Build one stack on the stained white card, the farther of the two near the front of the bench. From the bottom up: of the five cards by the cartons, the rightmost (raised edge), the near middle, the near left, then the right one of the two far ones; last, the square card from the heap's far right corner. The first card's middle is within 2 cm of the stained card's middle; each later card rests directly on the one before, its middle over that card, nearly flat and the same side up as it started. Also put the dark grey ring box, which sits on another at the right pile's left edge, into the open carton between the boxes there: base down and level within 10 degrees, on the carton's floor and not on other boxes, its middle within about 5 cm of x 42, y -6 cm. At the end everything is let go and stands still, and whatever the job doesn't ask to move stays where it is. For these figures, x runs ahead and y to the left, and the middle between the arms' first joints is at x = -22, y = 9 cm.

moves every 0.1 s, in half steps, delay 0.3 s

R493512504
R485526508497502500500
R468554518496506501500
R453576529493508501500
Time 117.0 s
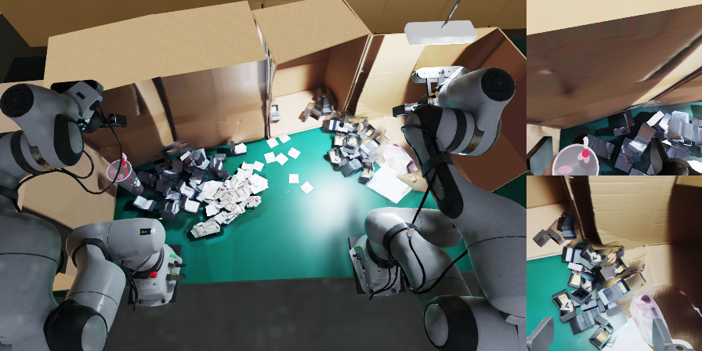C564 R612693399498587549600498507090e602651249 L378694386499588547600496509089e403650237

R436600539491512502500
R424618547490512504500
R420626551488514505460
R420630551488514505460
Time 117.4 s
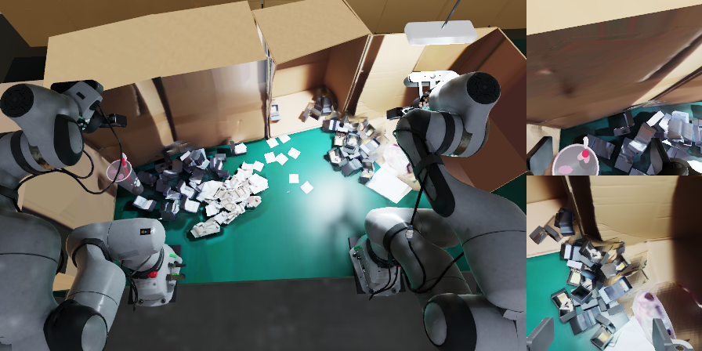C564 R609700401500588547600498505090e602649250 L378694386499588547600496509089e403650237

R420630551487514506460
R418630553487514506460
R417630551486514505464
R415632552484514506469
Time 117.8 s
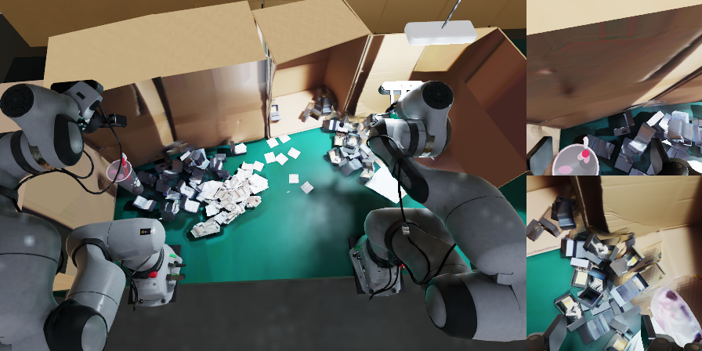C564 R599717407503590543600498499063e600640261 L378694386499588547600496509089e403650237

R417632554485514508486
R421628558485514508500
R430630563487516506500
R437636565486516505500
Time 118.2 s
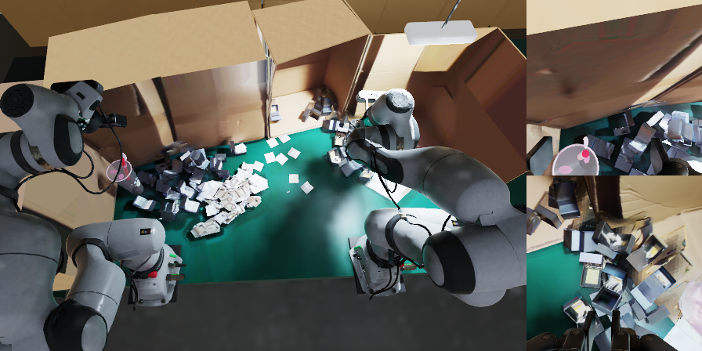C564 R587737412505592538600498493018e597629281 L378694386499588547600496509089e403650237

R453632561488512505500
R463626558491508505500
R474600548494504508500
R481576542497504508500
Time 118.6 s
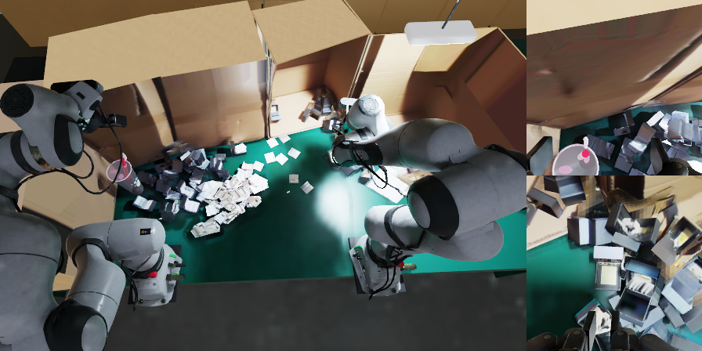C564 R578755417507594532599498486018e594624306 L378694386499588547600496509089e403650237

R484544533498502507500
R486520526
R491504519
R495496515
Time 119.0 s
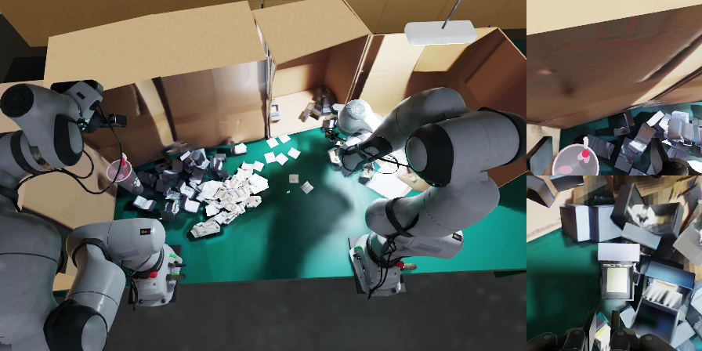C564 R575770421506596529599499483018e598625329 L378694386499588547600496509089e403650237

R499494511
R500496508
R501498504
hold
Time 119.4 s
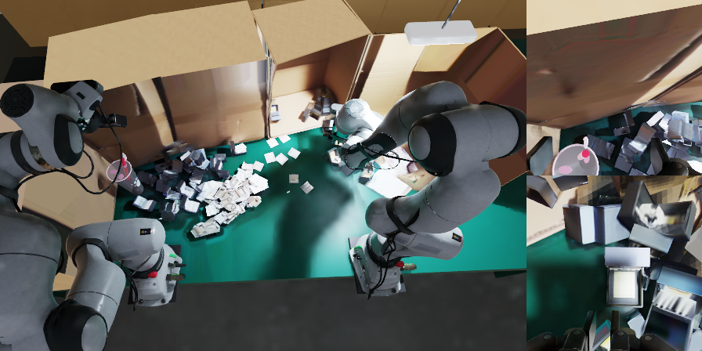C564 R573772423505596529599500483018e600626334 L378694386499588547600496509089e403650237

hold
hold
R504510507
R505518514
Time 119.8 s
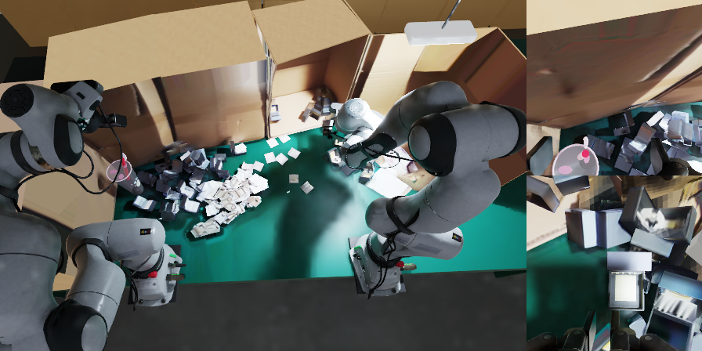C564 R573772424505595529599500483018e601626334 L378694386499588547600496509089e403650237

R506532524
R506542530
R503546530497502503500
R496546525
R491540519
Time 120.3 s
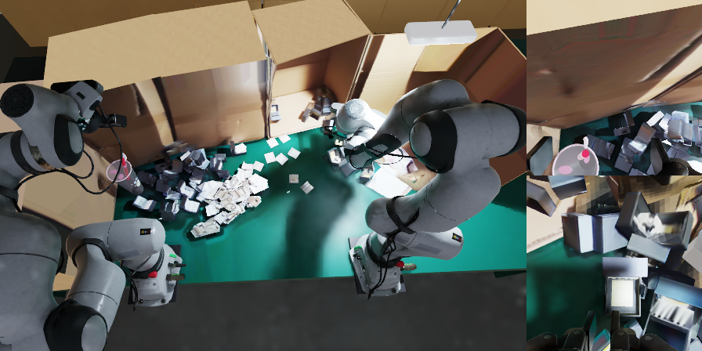C564 R575773426506595531599499483018e602627337 L378694386499588547600496509089e403650237

R488534514
R488526511
R490522509499502499500
R491520508
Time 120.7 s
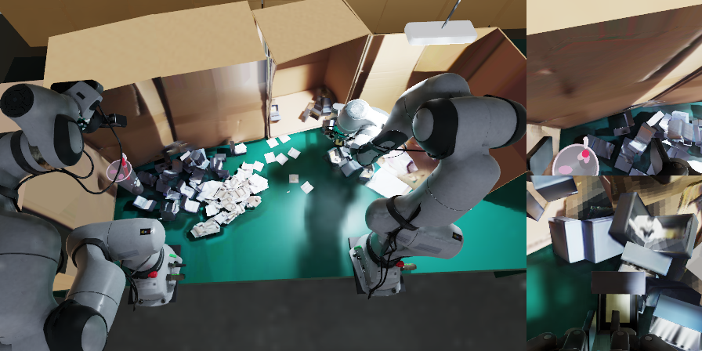C564 R576778429505595530598501482018e606630345 L378694386499588547600496509089e403650237

R493522507
R491518505
R493514504
R491508502
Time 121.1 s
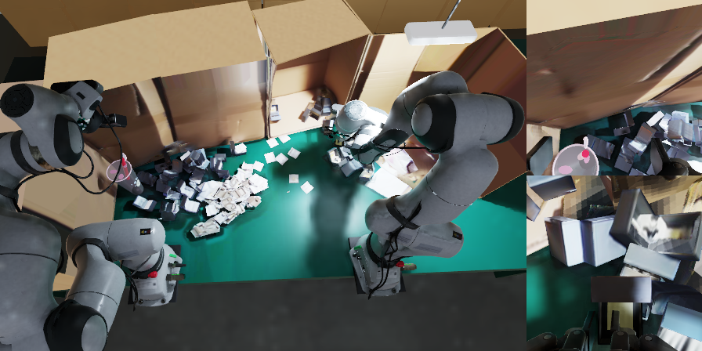C564 R576781431505595530598501481018e607632349 L378694386499588547600496509089e403650237

R493506501
R493504501
R493504498
R493502498
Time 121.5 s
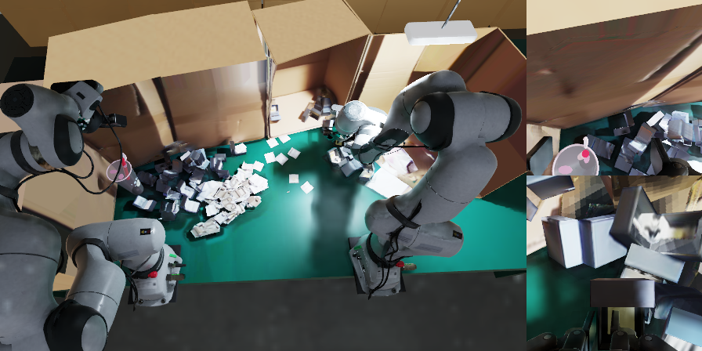C564 R576783431505595530598501481018e607634351 L378694386499588547600496509089e403650237

R494502500
hold
hold
hold
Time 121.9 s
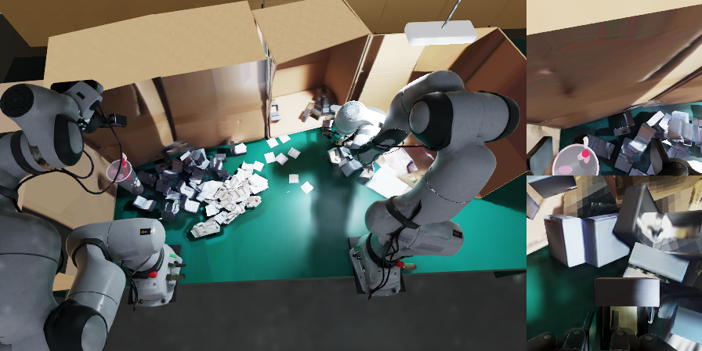C564 R575783431506595529598500481018e607634351 L378694386499588547600496509089e403650237

hold
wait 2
R500500500499500501482
R500500500499500501482
R500500500499500501483
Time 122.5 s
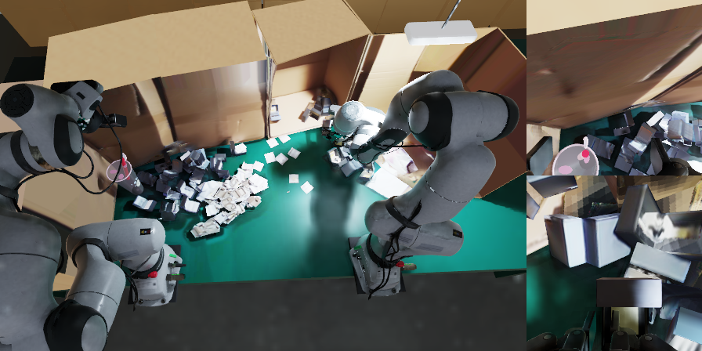C564 R575783431506595529598500481018e607634351 L378694386499588547600496509089e403650237

hold
hold
hold
hold
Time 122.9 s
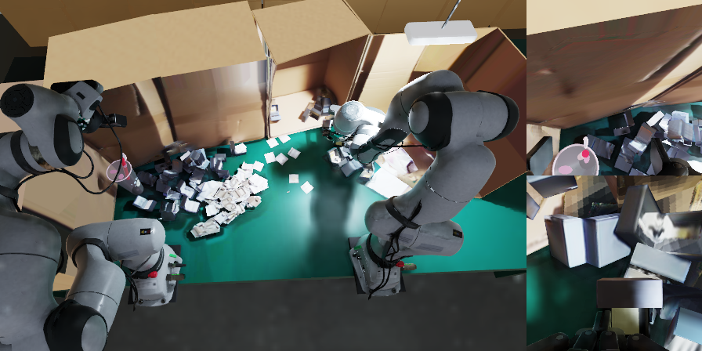C564 R575783431506595529598500481001e607634351 L378694386499588547600496509089e403650237

hold
hold
hold
R493490495
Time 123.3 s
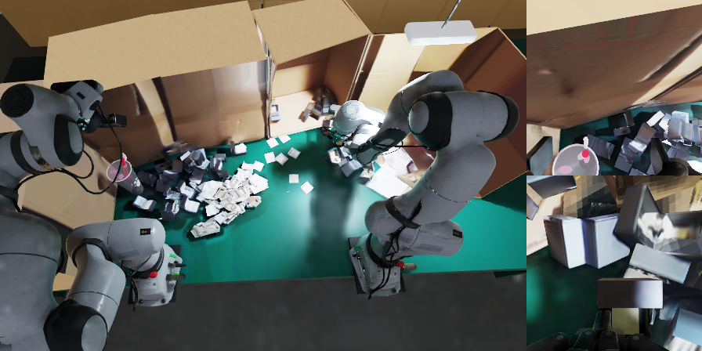C564 R575783431506596529598500481001e607634351 L378694386499588547600496509089e403650237

R486480494
R464470493
R445460493
R429460497
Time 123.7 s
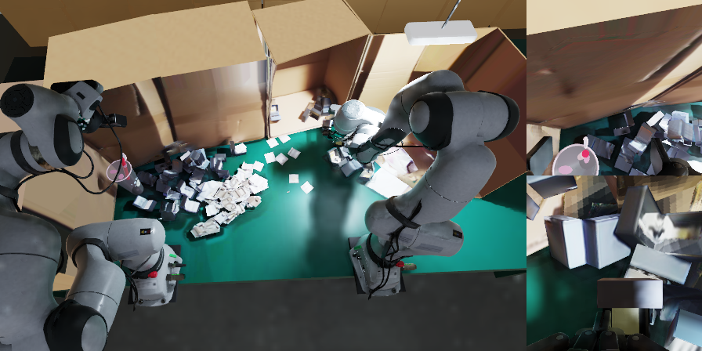C564 R575783432505596528598501481001e607634351 L378694386499588547600496509089e403650237

R421460502505498493499
R419462509506496492499
R416468511506490492499
R413472514506488495499
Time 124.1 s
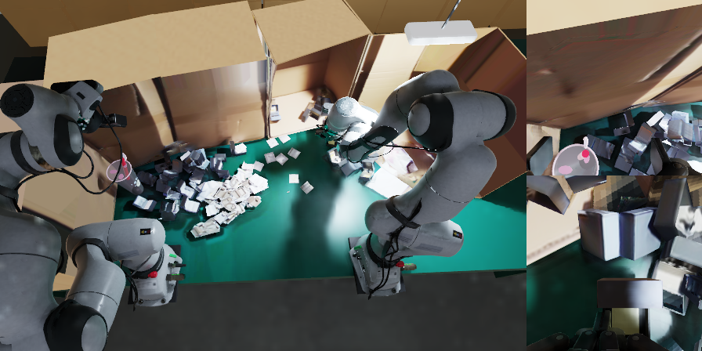C564 R565781431502596527598503482001e605634351 L378694386499588547600496509089e403650237

R409480515504484496499
R433488512503488497499
R430496521500486497499
R426502529500482497499
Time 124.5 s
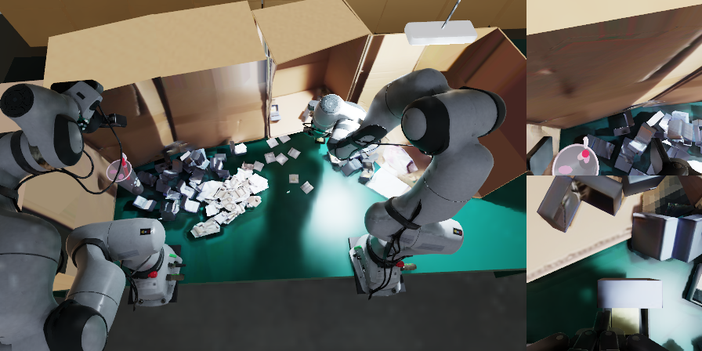C564 R552777432502596529599501488001e601634351 L378694386499588547600496509089e403650237

R415504537500478497499
R431506531500484497499
R438510545499482499499
R446512562500482497499
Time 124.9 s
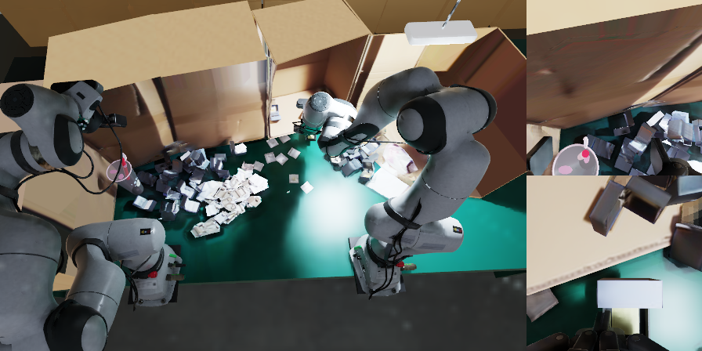C564 R541776434500595530600501497001e599635353 L378694386499588547600496509089e403650237

R445512579500478497499
R456510564500484497499
R462516572499488499499
R471518572499490499499
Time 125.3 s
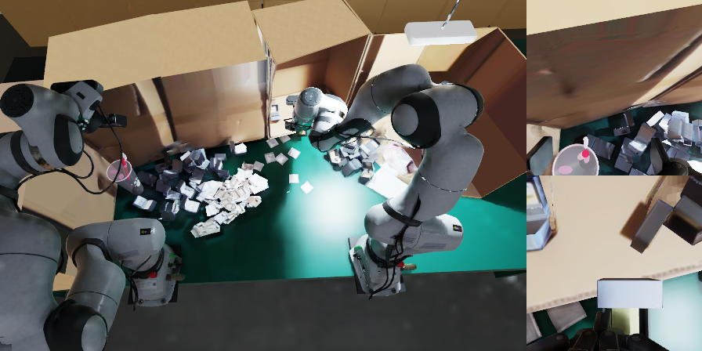C564 R533776440497596529600501507001e598639359 L378694386499588547600496509089e403650237

R475518577500492497499
R478516565500494497499
R482518557
R483518547
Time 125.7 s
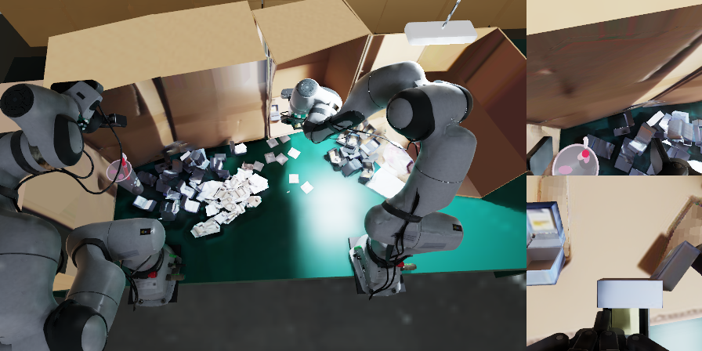C564 R528778450495596529599501514001e598645367 L378694386499588547600496509089e403650237

R484516542
R487512536
R489510532
R492508526
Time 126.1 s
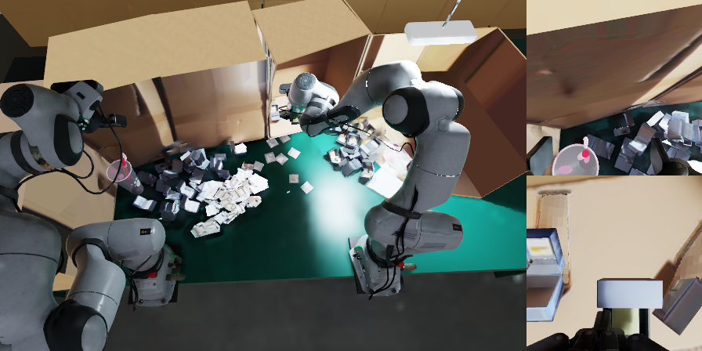C564 R527780458494596528599502515001e598651372 L378694386499588547600496509089e403650237

R492508524
R493510522
R492510521
R492508518
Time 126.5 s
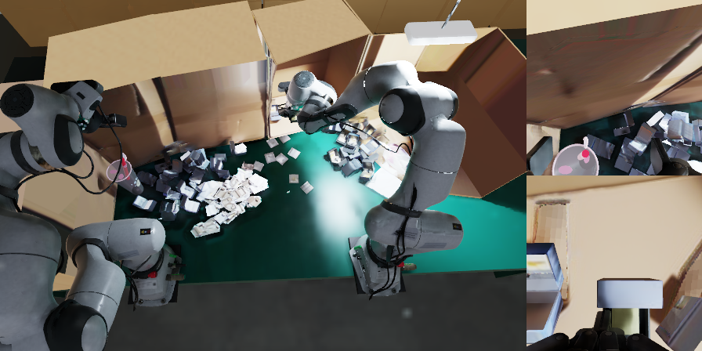C564 R526782462493596528599502515001e598654374 L378694386499588547600496509089e403650237

R494506514
R494502511
R494500508503498494499
R495498507503498494499
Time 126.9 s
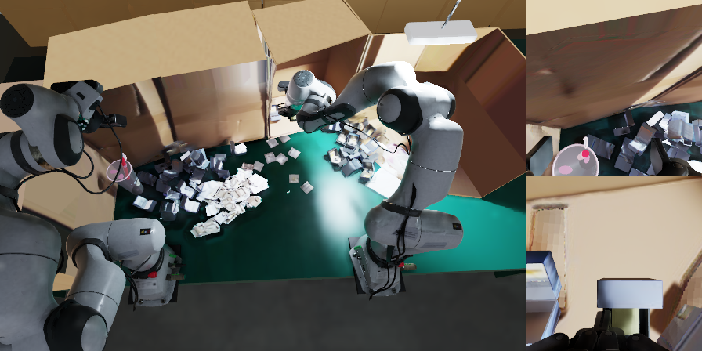C564 R525783464493596528599502515001e597656376 L378694386499588547600496509089e403650237

R495498507503498494499
R497498506
R498498504
hold
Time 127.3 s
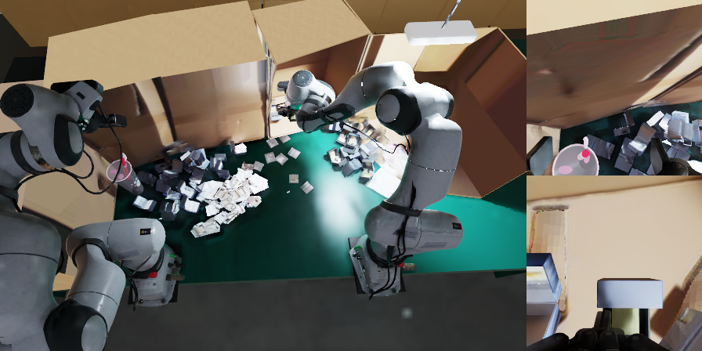C564 R525784464494596528599502516001e597656376 L378694386499588547600496509089e403650237

R504498502
R506498500
R504498499
R503498497
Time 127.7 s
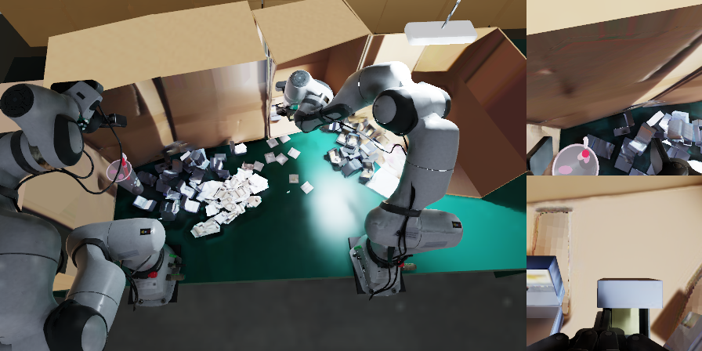C564 R524784465495596529599500517001e595657376 L378694386499588547600496509089e403650237

hold
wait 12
R500498497501500501514
R501496499501500501510
R500496500501500501510
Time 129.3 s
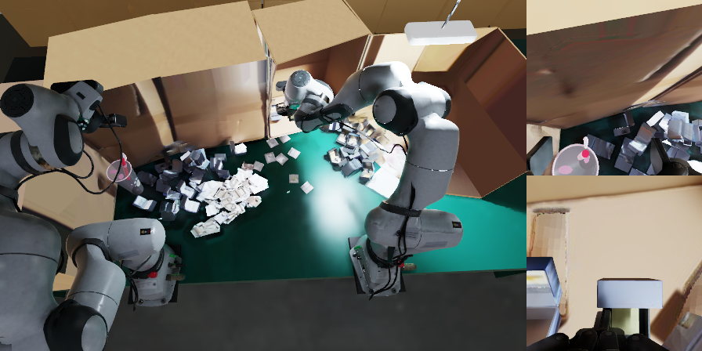C564 R525784465495596529599500516001e595657376 L378694386499588547600496509089e403650237

hold
hold
hold
hold
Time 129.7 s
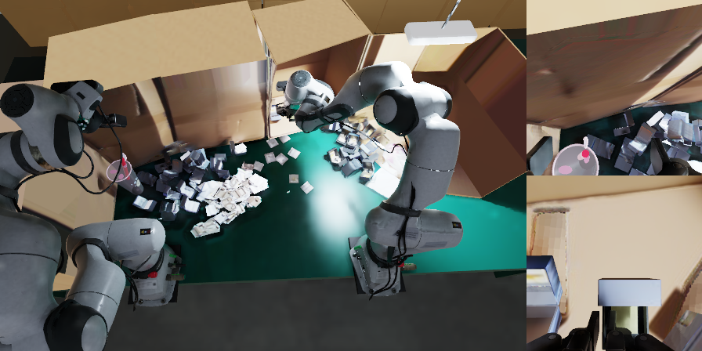C564 R525783465495596529599500516011e595656376 L378694386499588547600496509089e403650237

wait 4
R500488497
R502476493
R513456472497514500500
R525442450494528500500
R534448410489546499500
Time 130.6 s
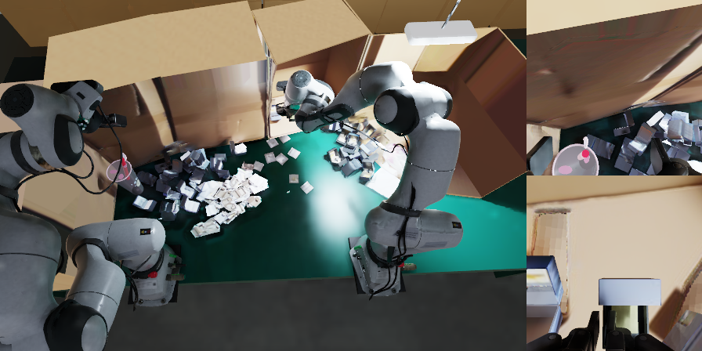C564 R525783465495596529599501516011e595655375 L378694386499588547600496509089e403650237

R542460376483558499500
R534482353480566499540
R528498343480568499540
R518510344480570499540
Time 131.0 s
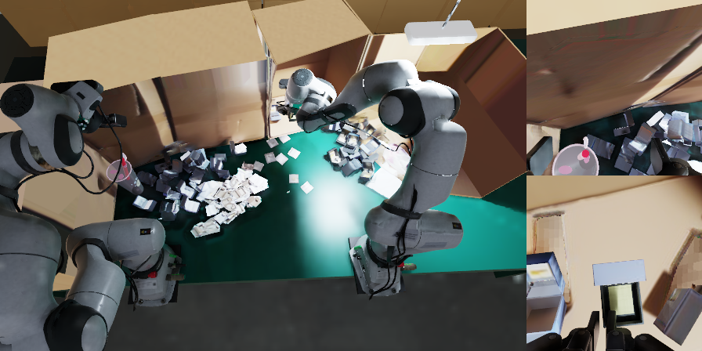C564 R526777460497596529600503502011e596650371 L378694386499588547600496509089e403650237

R512516346482570501533
R508520366484560501519
R507522386489548499506
R507522421492532500500
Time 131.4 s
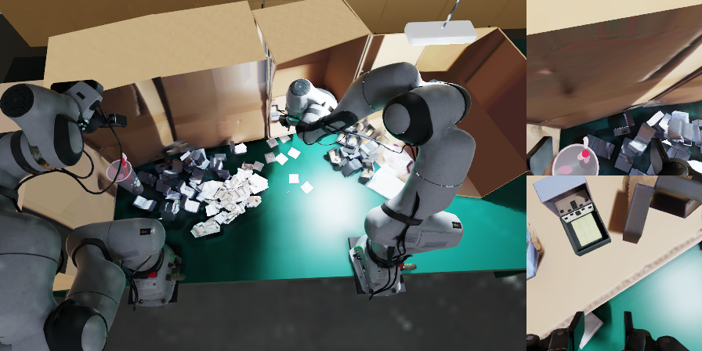C564 R529778438503598520595503469046e594641361 L378694386499588547600496509089e403650237

R503522449494518500500
R500512476497510503500
R496504493
R494496500
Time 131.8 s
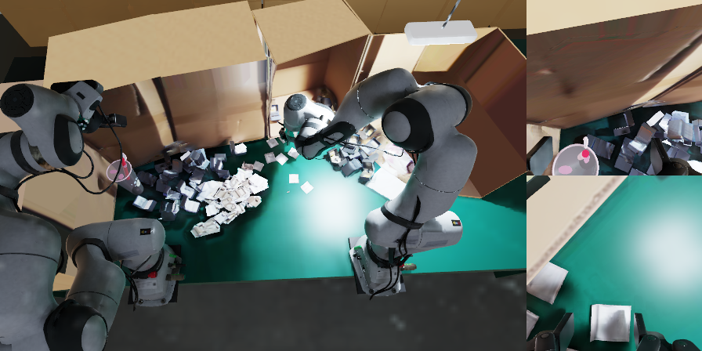C564 R531783421508599513586500448059e591638356 L378694386499588547600496509089e403650237

R491494502
R491492502
R490492501
R491492502
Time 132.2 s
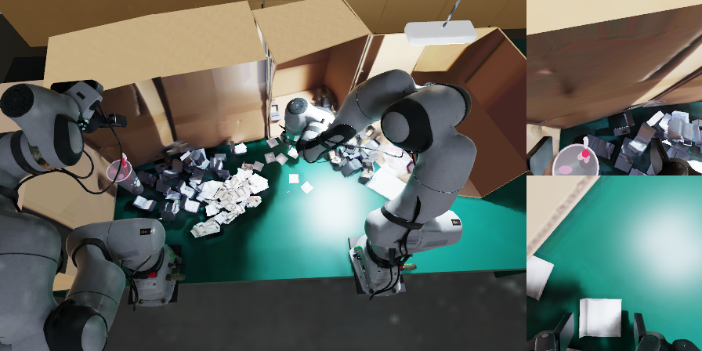C564 R532785419508599512584500446059e591638356 L378694386499588547600496509089e403650237

R493492501
R497494503
R500498503
hold
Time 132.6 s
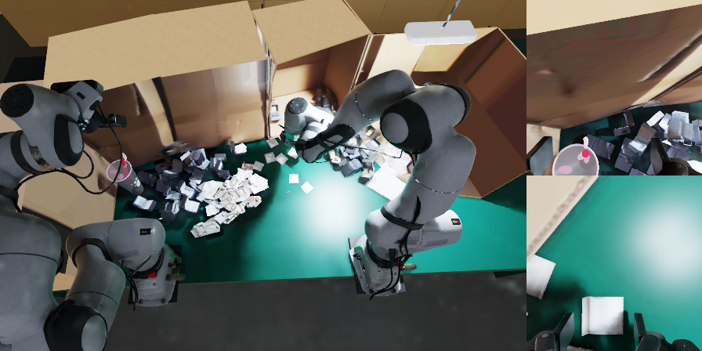C564 R531784419507599512583501445059e590638356 L378694386499588547600496509089e403650237

R503504503
hold
hold
hold
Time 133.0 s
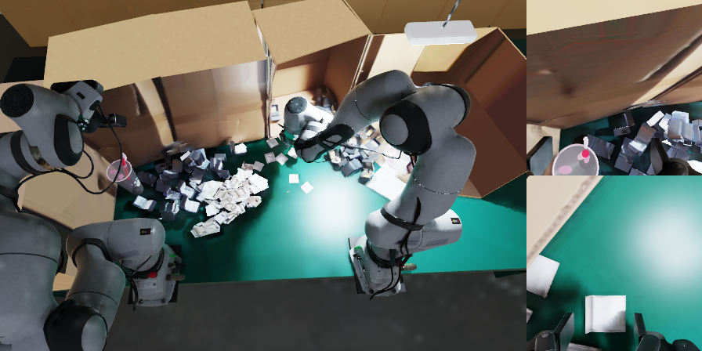C564 R530783419507599512584501445059e589637355 L378694386499588547600496509089e403650237

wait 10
R497508500
R496514501
R494518503
R493522504
R500500500
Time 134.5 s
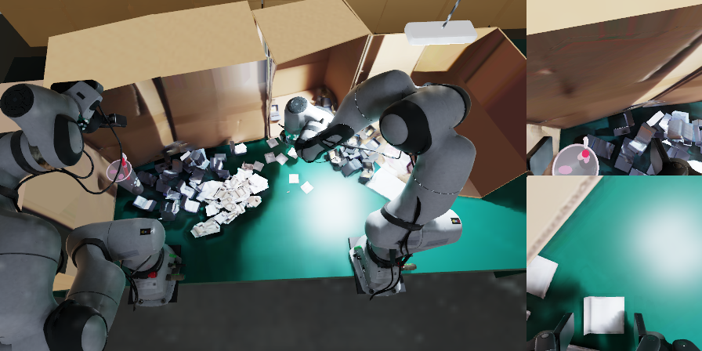C564 R531784419507599512584501446059e589637355 L378694386499588547600496509089e403650237

R500500500500500500500
R501496501
R501496501
R498500504
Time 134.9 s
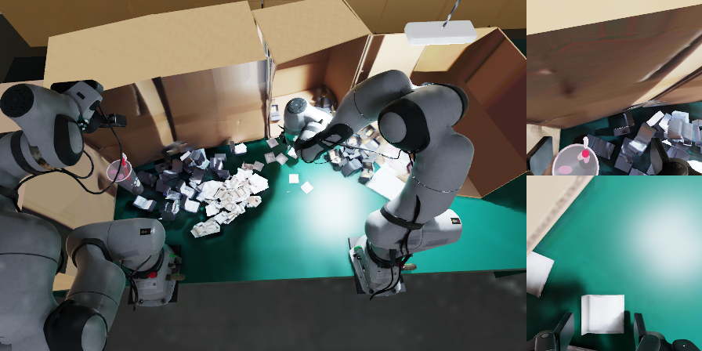C564 R530786418507599510584500445059e589638357 L378694386499588547600496509089e403650237

R497506506504500499500
R495510507
R494514508
R491518511
R492518512
R492516512
R495514513
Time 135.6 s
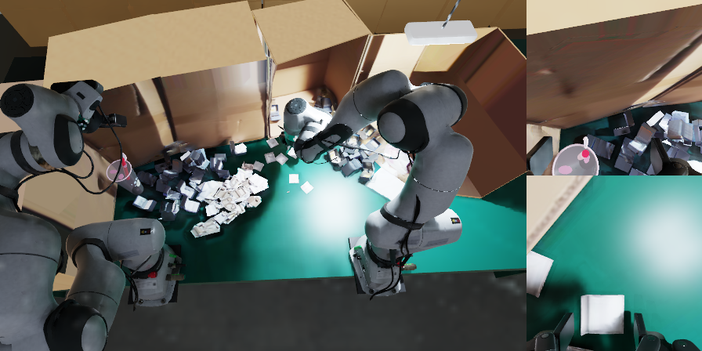C564 R530786418507599510584499446059e589639357 L378694386499588547600496509089e403650237

R497512511507500499500
R497510511507500499500
R495508510507500499500
R495508510506500500500
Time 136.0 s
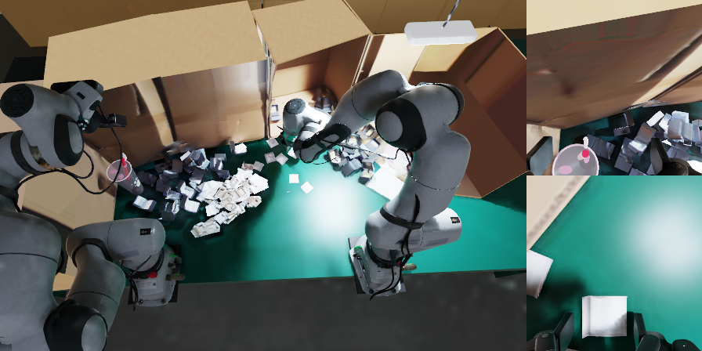C564 R530788418507599509584499446059e588640358 L378694386499588547600496509089e403650237

R495508510506500500500
R497510511506500500500
R497510511506500500500
R497510508506500500500
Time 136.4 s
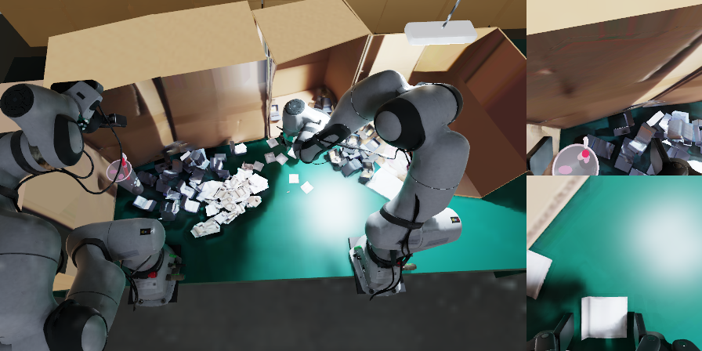C564 R530788418508599510584499446059e588640359 L378694386499588547600496509089e403650237

R495510507
R495508507
R494508505
R495508507
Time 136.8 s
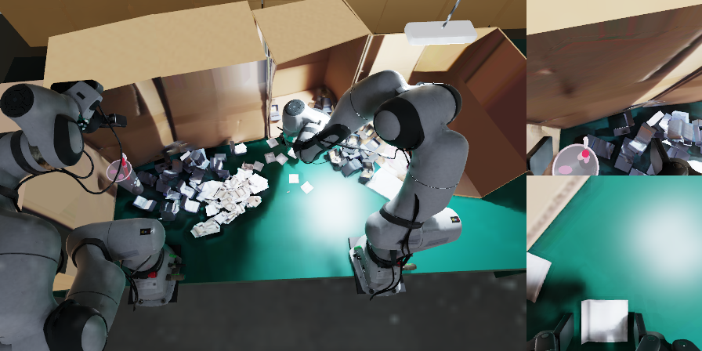C564 R530789419508599510584499446059e588641359 L378694386499588547600496509089e403650237

R495508507
R495508507
R495508507
R495508507
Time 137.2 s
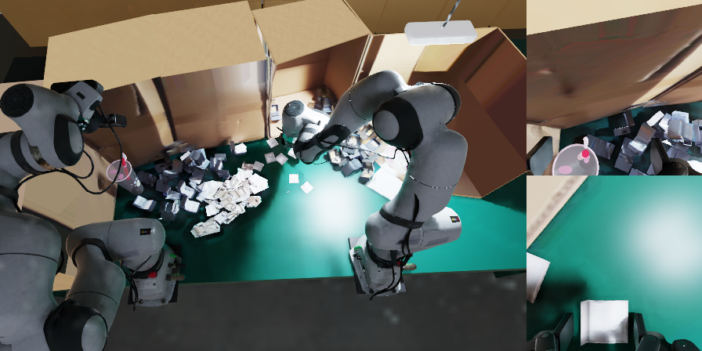C564 R530790419508599510584499445059e587641360 L378694386499588547600496509089e403650237

R494508505
R496510504
R500500500500500500500
hold
hold
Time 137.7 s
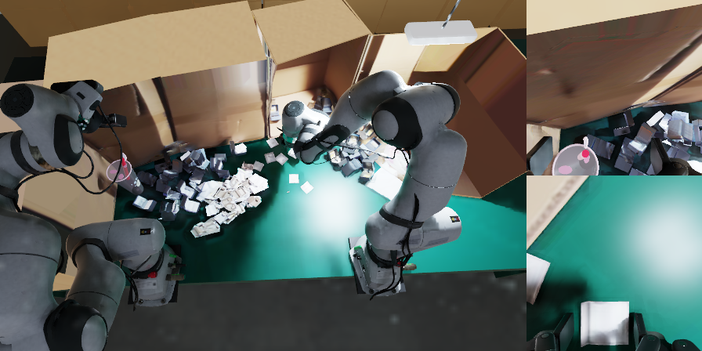C564 R530790419508599511584499445059e587641360 L378694386499588547600496509089e403650237

hold
R500498500e501498499
R503494500503500500500e503496494
R503492500e503494492
R503492500e503494492
R503492500
R503492500
R503492500
R503492500
R503492500
R503492500
R503492500
R504494499
R503496497
R504498496
R505500493
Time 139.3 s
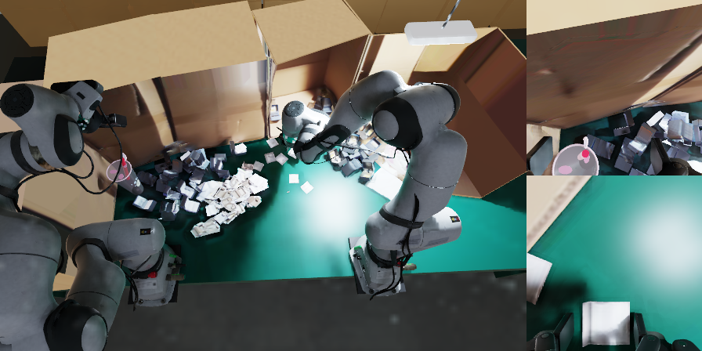C564 R530790419508599511584499445059e587641360 L378694386499588547600496509089e403650237

R505500493
R503500494
hold
hold
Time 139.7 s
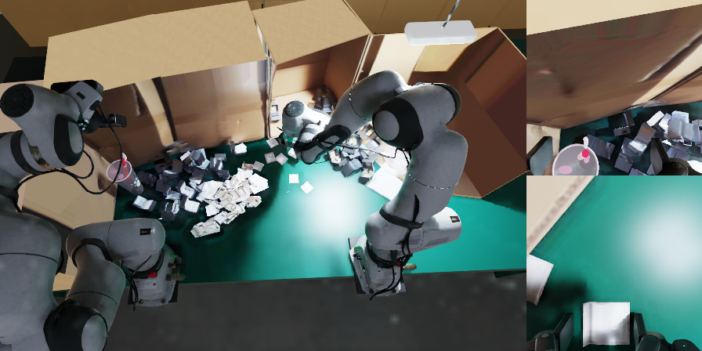C564 R530790419508599512584500445059e587641359 L378694386499588547600496509089e403650237

hold
hold
hold
R499500501501500501466
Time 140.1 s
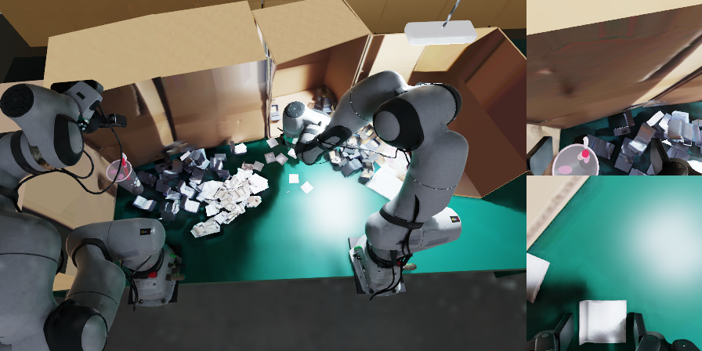C564 R530790419508599512584500445059e588640359 L378694386499588547600496509089e403650237

R499500501501500501466
R499502501500500500467
R501502501500500500485
R503502500500500500490
R503502500500500500490
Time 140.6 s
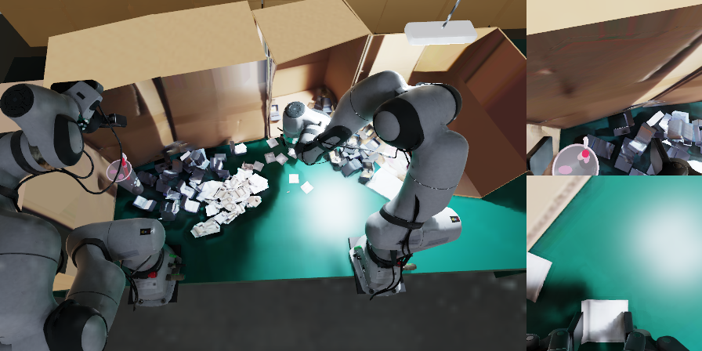C564 R530789419508599512584500446038e588640359 L378694386499588547600496509089e403650237

R503502500500500500490
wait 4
R501490499
R502478496
R501462477500488500490
R499446460499478499490
R496448436497464500490
R496454418497456500490
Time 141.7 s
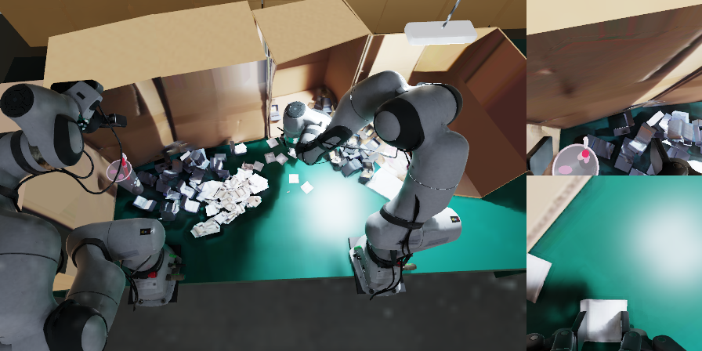C564 R530789419507599513584501446035e588640358 L378694386499588547600496509089e403650237

R498466405497452500490
R499478401497450500490
R498484402499448501490
R497488411499450501490
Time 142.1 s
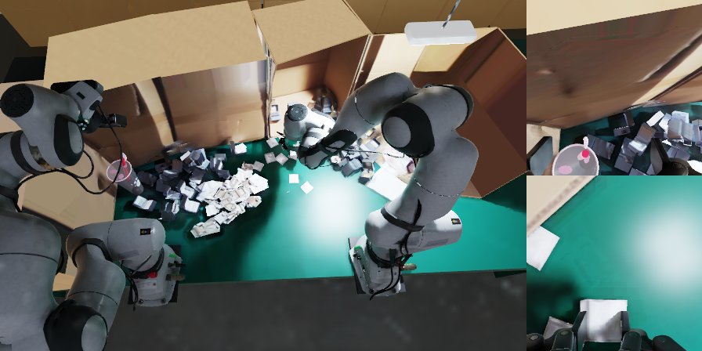C564 R530784412506599514592500461035e590635352 L378694386499588547600496509089e403650237

R497488438499464501490
R497492449499472501490
R495494459499476501490
R491498463500478503490
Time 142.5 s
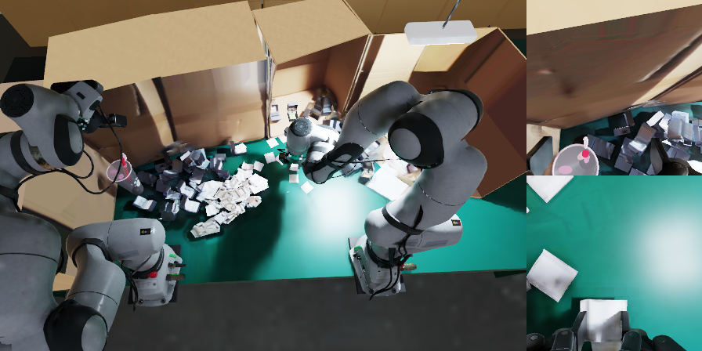C564 R530783397502599514599500485035e590631344 L378694386499588547600496509089e403650237

R490498468500482503490
R491500481501488501490
R492502491503490500490
R490504498503494500490
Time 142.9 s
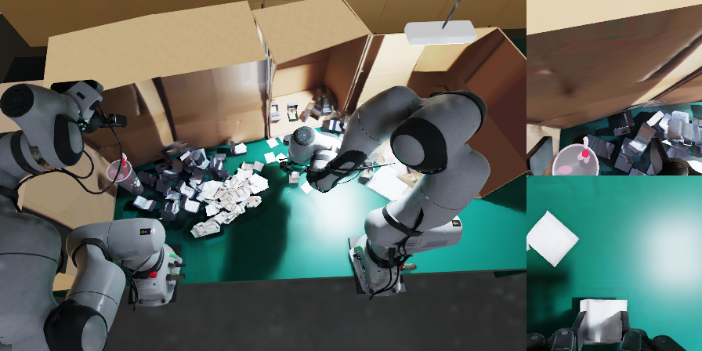C564 R530784390501599513600500497035e590630341 L378694386499588547600496509089e403650237

R487506501
R483506502
R480508502
R480510502
